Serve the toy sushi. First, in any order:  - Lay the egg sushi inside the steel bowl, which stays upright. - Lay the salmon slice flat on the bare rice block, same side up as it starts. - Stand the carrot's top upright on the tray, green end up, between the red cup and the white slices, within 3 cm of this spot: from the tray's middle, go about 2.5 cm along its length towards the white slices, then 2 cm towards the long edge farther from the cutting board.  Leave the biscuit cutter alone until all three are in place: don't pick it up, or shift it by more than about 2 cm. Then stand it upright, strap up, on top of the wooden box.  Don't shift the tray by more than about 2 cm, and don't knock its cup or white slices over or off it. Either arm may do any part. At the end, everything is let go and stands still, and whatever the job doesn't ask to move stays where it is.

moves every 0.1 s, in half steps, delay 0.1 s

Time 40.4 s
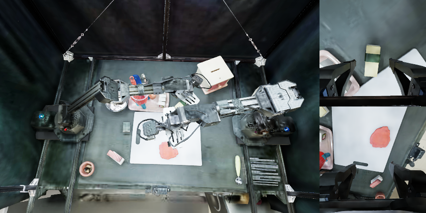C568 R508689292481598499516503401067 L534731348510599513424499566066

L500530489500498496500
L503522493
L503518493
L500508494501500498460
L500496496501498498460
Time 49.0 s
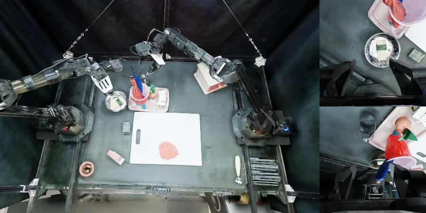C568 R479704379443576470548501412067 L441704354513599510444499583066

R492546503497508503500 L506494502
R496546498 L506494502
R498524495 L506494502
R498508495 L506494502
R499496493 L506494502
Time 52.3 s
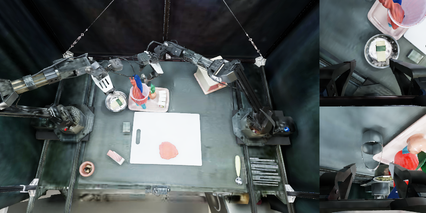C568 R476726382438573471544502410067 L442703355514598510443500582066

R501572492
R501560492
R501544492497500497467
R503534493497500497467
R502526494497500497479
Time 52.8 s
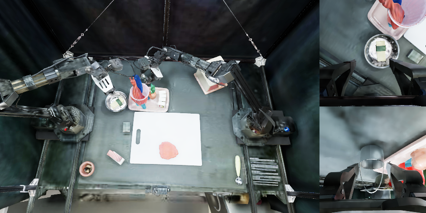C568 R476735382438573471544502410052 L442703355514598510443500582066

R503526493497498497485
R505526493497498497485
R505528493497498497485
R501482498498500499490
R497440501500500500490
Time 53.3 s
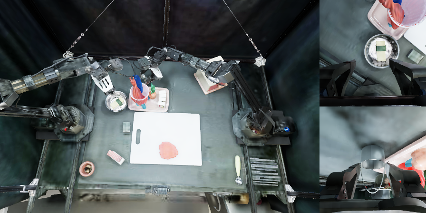C568 R476735382438573471544502410050 L442703355514598510443500582066

R508398501501504498490
R516364504504506500490
R547372507505520493490
R577394508502534486490
R604422511501548481490
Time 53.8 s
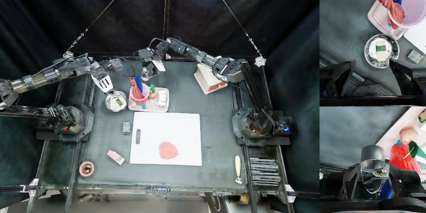C568 R481714381439575475538500407050 L442703355514598510443500582066

R620442518501556481490
R632460520503564482490
R640468522505568483490
R648478520506572485490
R651484522509574489490
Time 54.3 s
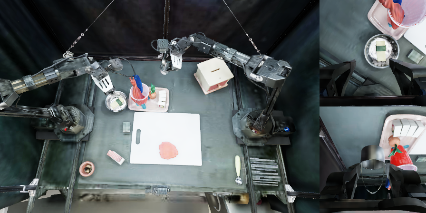C568 R508701383445583503492498400050 L442703355514598510443500582066

R658494522510574496490
R661500524512572498490
R664504523512570503490
R666508522510570506490
R658516520510564508490
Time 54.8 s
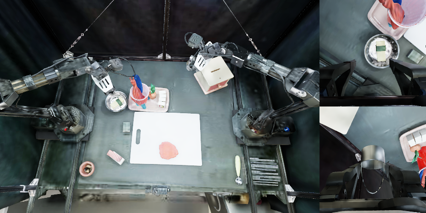C568 R543696387456581538439503421050 L442703355514598510443500582066

R652524520510558508490
R632540516507548505490
R616548513504542502490
R576568510500526500490
R544584508497516497490
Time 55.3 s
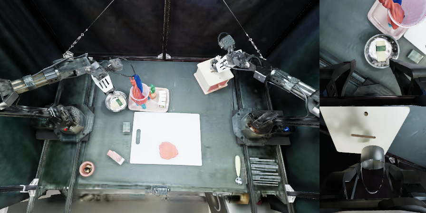C568 R571698389467575557414501450050 L442703355514598510443500582066

R522578505495508496490
R512568503494502493490
R507554503494500493490
R507546505493502495490
R508546501492502494490
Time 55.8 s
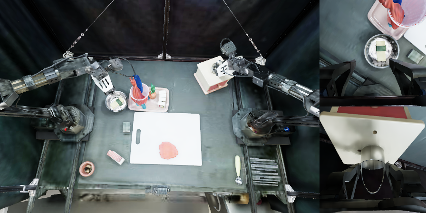C568 R576707390470573561411501455050 L442703355514598510443500582066

R510548498490502494490
R511552494489502491490
R514556493487502490490
R515560489485502489490
R516564487483502489490
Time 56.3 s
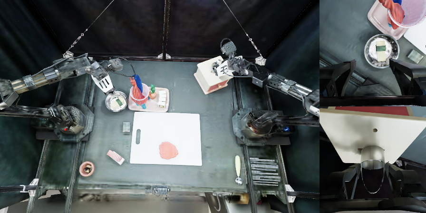C568 R576707391469572562411500455050 L442703355514598510443500582066

R516564487483502489490
R516562487484502487490
R516562487483502489490
R517564485483502489490
R517562485483502489490
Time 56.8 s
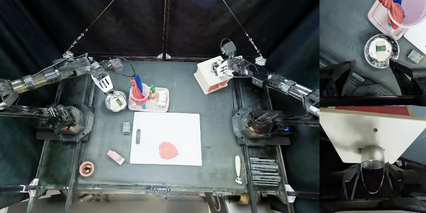C568 R576707391469571563411501455050 L442703355514598510443500582066

R517562485483502489490
R518562488483502489490
R517562485483502489490
R517562485483504489490
R506540496490502494519
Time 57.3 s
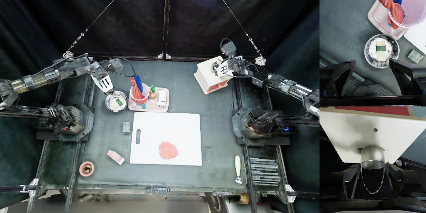C568 R576707391468571563411501455050 L441703355514598510443500582066

R495520507496500498519
R497516507496500498514
R496512509
R504480502499500497500
R507446494502500496500
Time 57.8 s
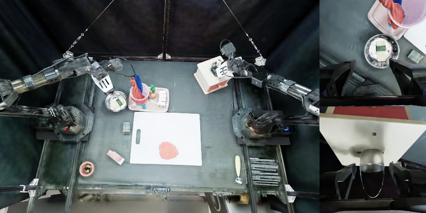C568 R576708390469572562411499455067 L441703355514598510443500582066

R515410480
R519392469
R522402462
R523414460
R523448466
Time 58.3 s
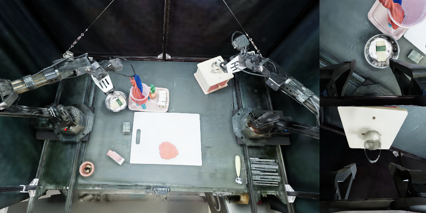C568 R581686383468571564410500456067 L441703355514598510443500582066

R520472472
R512492488
R504504502
R497508512
R496508514
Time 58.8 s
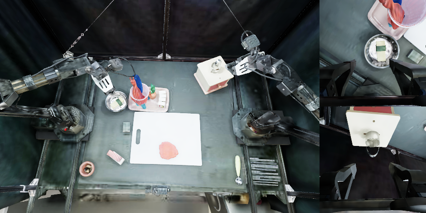C568 R584680376468570563411500455067 L441703355514598510443500582066

R495508513
R495510513
R495510513
R495510513
R495510513
R495508513
R495510513
R495510513
R495510513
R495510513
R495510513
R495508513
R495506511
R496508509
R496508509
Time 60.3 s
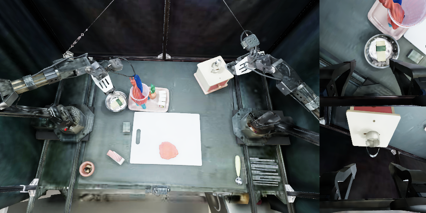C568 R584680377468571563411500455067 L441703355514598510443500582066

R496508509
R496508509
R496506509
R498506506
R498504506
R498504506
R500504506
R498504506
R498504506
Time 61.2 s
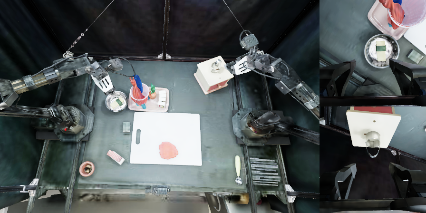C568 R584680377469571563411501455067 L441703355514598510443500582066

R500504504
R500502504
R498502504
R498502504
R498502504
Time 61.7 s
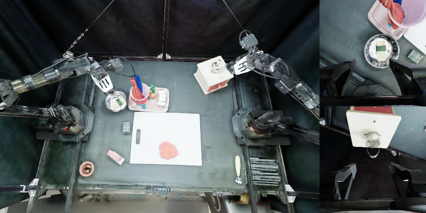C568 R584681377469572562411501455067 L441703355514598510443500582066

R498502504
R498502504
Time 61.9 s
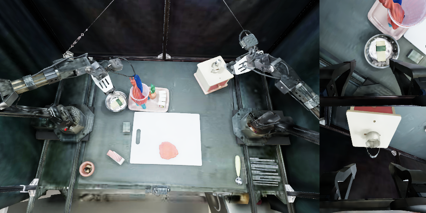C568 R584681377469572562411501455067 L441703355514598510443500582066

done
